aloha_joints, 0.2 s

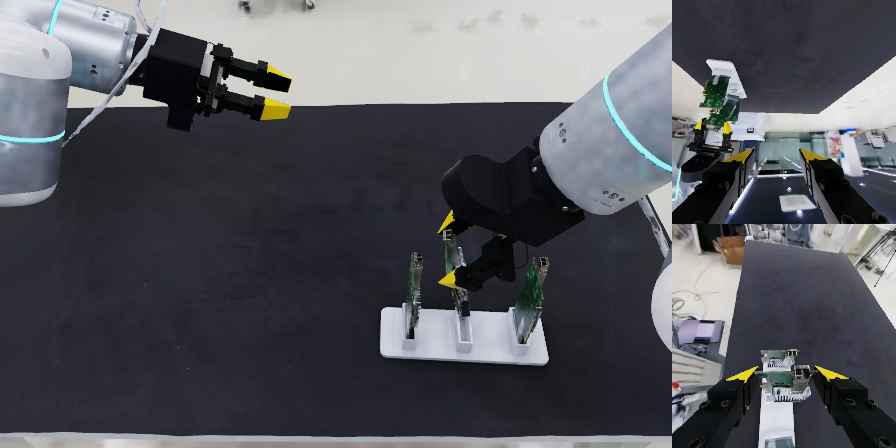R joints 45 -22 -21 137 -30 66 -37, 512 -124 187, 19 46 -86, 98 -14 15, 63. L joints -3 -41 7 91 -37 37 -67, 719 74 280, 0 -93 -36, 100 0 0, 50. Camera 110 12 696, 67 0 -74, -4 -100 -3
[-0.051, -0.711, 0.117, 1.582, -0.646, 0.640, -1.162, 0.59, 0.790, -0.383, -0.374, 2.384, -0.528, 1.151, -0.640, 0.74]

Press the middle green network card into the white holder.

[-0.051, -0.711, 0.117, 1.582, -0.646, 0.640, -1.162, 0.60, 0.818, -0.373, -0.404, 2.419, -0.564, 1.160, -0.601, 0.55]
